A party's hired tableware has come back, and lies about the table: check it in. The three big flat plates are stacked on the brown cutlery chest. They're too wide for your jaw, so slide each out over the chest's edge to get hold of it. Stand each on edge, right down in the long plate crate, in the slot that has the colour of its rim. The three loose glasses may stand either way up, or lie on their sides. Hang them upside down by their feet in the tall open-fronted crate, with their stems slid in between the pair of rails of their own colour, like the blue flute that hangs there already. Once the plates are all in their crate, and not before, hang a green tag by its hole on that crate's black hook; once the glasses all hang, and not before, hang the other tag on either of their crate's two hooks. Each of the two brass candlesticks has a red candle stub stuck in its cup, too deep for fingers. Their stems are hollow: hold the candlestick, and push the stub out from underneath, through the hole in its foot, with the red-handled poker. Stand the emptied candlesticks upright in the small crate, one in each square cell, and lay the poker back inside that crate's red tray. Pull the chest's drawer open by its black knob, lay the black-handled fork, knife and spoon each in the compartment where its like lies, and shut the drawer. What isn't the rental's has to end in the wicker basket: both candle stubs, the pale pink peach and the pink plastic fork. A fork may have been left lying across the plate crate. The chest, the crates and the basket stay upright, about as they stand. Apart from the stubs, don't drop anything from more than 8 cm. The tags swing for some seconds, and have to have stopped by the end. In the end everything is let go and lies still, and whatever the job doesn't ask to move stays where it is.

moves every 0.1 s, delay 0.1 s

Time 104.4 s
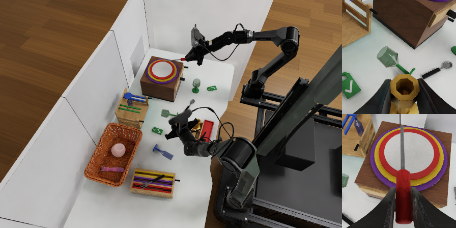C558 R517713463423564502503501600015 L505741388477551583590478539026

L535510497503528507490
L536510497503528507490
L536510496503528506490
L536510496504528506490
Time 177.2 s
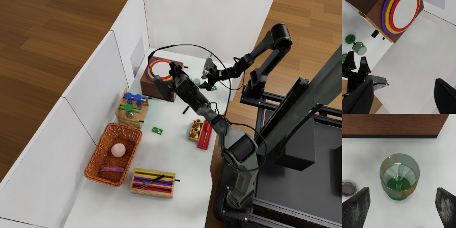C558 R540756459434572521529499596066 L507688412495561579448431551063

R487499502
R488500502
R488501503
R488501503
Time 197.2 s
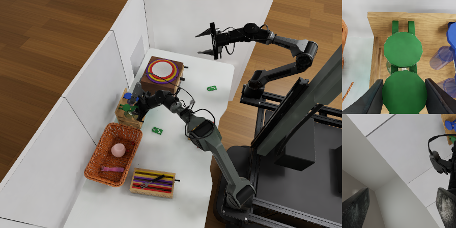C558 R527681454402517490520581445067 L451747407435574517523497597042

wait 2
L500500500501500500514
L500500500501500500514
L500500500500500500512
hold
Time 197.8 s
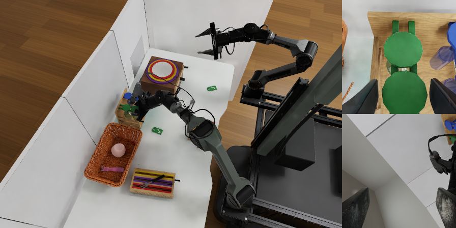C558 R527681454402517490520581445067 L451747407435574517523497597054

hold
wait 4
L504489500
L508478501
L510470491501498498500
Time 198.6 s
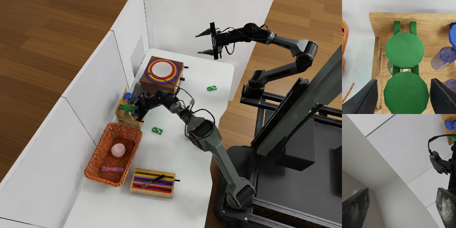C558 R527681454402517490520581445067 L451746406435574517522497597055

L511465483502496496500
L512473471502494493500
L512485461500492490500
L511496461499492489500
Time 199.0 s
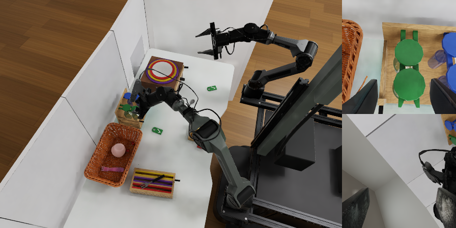C558 R527681454402517490520581445067 L454736402437576517519494598055

L510502458498491489500
L511505457499491489500
L512506455499491488500
L514507455499490488500
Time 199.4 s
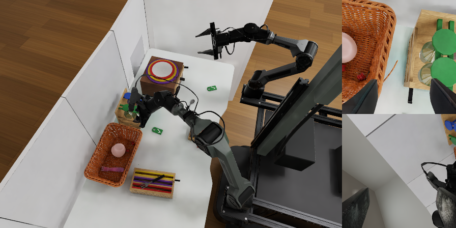C558 R527681454402517490520581445067 L456735388445583510508493599055

L514508455499490488500
L515509455499490489500
L515509455499491489500
L516509455499491490500
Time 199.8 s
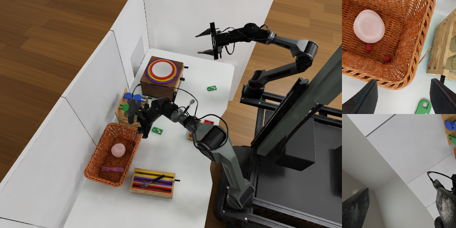C558 R527681454402517490520581445067 L460737374454589504497493600055

L517509456499491490500
L518510456500490490500
L519510457500490490500
L519510457500490490500
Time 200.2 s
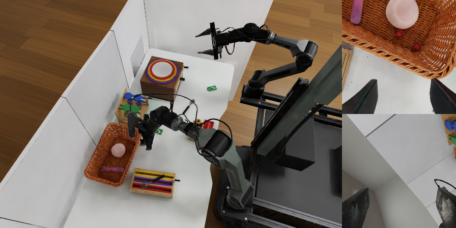C558 R527681454402517490520581445067 L465739360463593500486494599055

L520511458500491490500
L521511458500491491500
L521512458500491491500
L521512459500490492500
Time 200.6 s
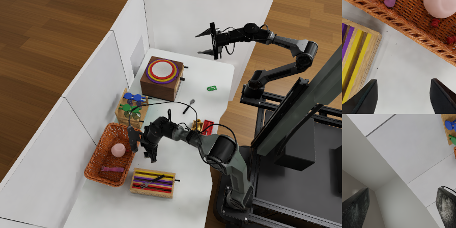C558 R527681454402517490520581445067 L470742346472596497474496597055

L520512460501490492500
L519511464501491493500
L514508475501494495500
L513506480501495496500
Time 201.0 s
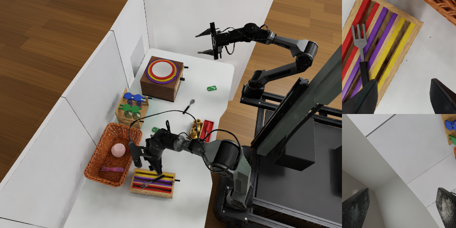C558 R527681454402517490520581445067 L476746333480598494463498593055

L512506483501496497500
L512506484501496497500
L511506485501496497500
L509505488501497497500
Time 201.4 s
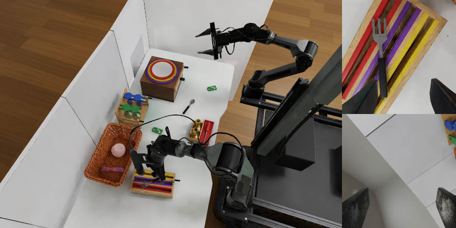C558 R527681454402517490520581445067 L479747327484598494459499591055

L508504490501497498500
L507503492
L507503492500498498500
L507504492500498498500
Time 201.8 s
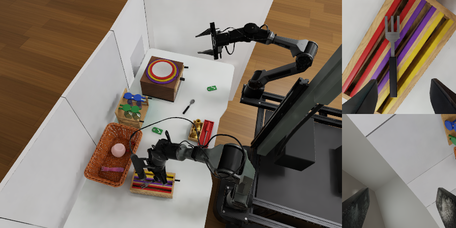C558 R527681454402517490520581445067 L480748324485599494456499590055

L508504492500498498500
L507503495
L505502498
L504501499
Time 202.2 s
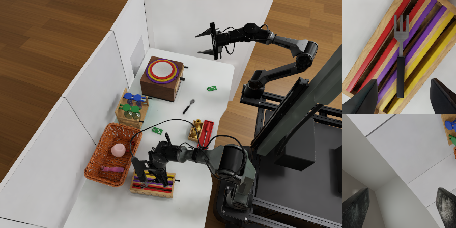C558 R527681454402517490520581445067 L482749322486599493455500589055

L504501500
L504501500
L503501500
hold
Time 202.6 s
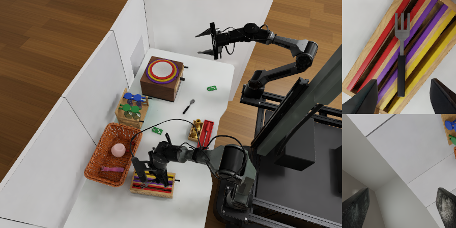C558 R527681454402517490520581445067 L482749322487599493455500589055

hold
hold
hold
L498509499500500499475
L497517498500500499475
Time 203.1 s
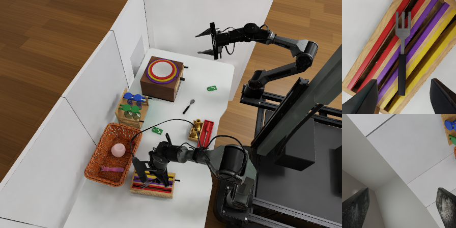C558 R527681454402517490520581445067 L482749322487599494455500589049

L497516498500500499487
L499520498
L499521499
L498521499
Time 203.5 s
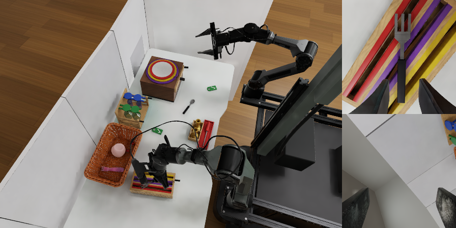C558 R527681454402517490520581445067 L482752321487599494454499589031

L499516499
L499514498
L499513498
L500515498
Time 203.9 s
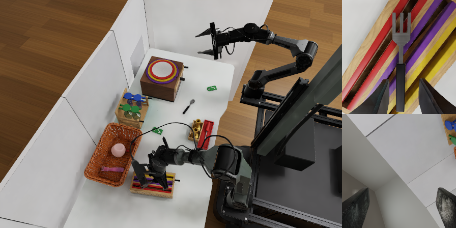C558 R527681454402517490520581445067 L481756322487599495455499589031

L500515498
L500515497
L499514497
L500511497
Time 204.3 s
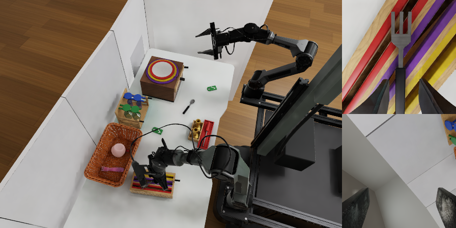C558 R527681454402517490520581445067 L481759322487599495455498589031

L500508498
L501506497
L501506497
L501506497
L501506498
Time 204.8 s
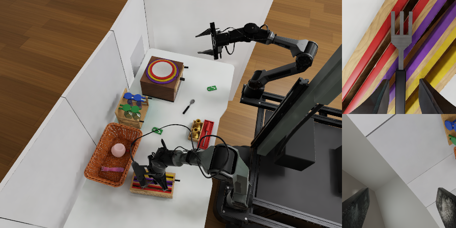C558 R527681454402517490520581445067 L481760322487599495455498589031

L500505498
L500503499
hold
hold
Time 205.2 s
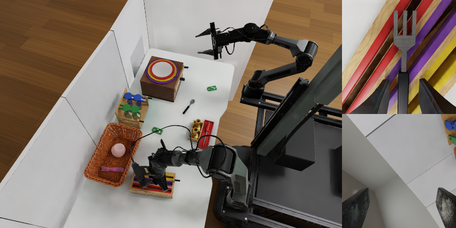C558 R527681454402517490520581445067 L481761321488599494455500589031

hold
R493506501507496497500 L500500500500500500469
R487512502514493494500 L500500500500500500469
R481516503520490493500 L500500500500500501483
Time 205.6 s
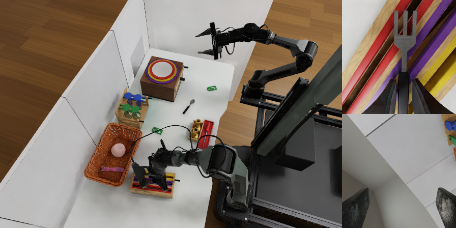C558 R527680454402517490520583448067 L481761321488599494454500589014

R479520504523489491500 L500499500500500501491
R479521504524488491500 L500500500500500500491
R479522504523487491500 L500500500500501500491
R480521504523486492500
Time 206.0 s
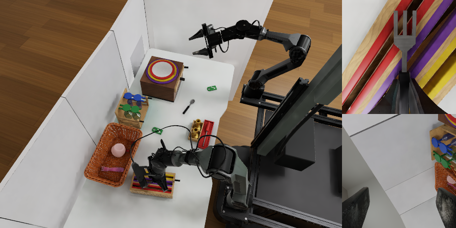C558 R520687457405529486532590469067 L481761321488599494454500589010

R480522505523486492500
R480523505523486492500 L502487506500502500491
R480523506523486492500 L504473513500504500491
R482522506522487493500 L508471525500507500491
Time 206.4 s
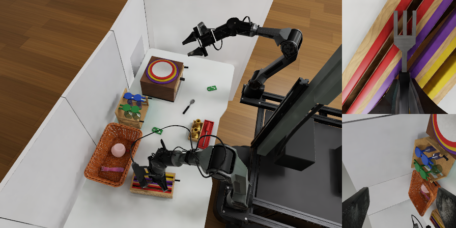C558 R514693459410540482542591495067 L481761321488599494455500589010

R483521506521487494500 L509473537500510501491
R487518504517489495500 L508480536501509501491
R487516504515490495500 L509488539501509501491
R488515504515490495500 L510492540501509501491
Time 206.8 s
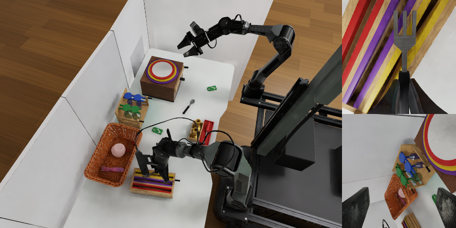C558 R509699461415549481546587518067 L484755331488599494465501594010

R487516505515490495500 L511495545501509500491
R491513503511492496500 L507496532501506500491
R491513503511492496500 L508500532500506500491
R490514504512491496500 L510503535500507500491
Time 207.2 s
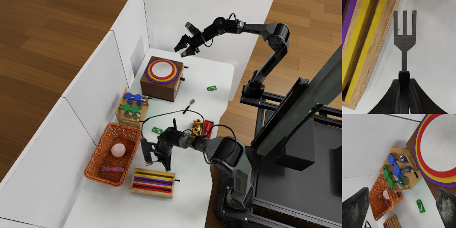C558 R506703463418555481547582532067 L487754343486599497474500597010

R488516505514490496500 L512504542500509500491
R491513504511492497500 L509502532500507500491
R491513504512491497500 L509502532500507500491
R489514505513491497500 L509503535500507500491
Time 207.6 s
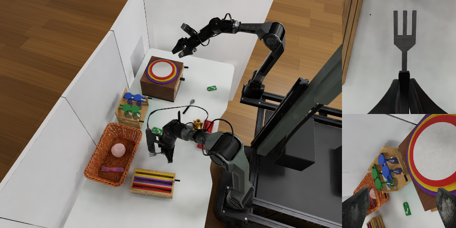C558 R503707465422559481547576545067 L491756353486599498483500599010

R487515507515490496500 L511504541500509500491
R490512505511492497500 L509502531500506500491
R490512506512492497500 L510502532500506500491
R489514507513492497500 L511503535500507500491
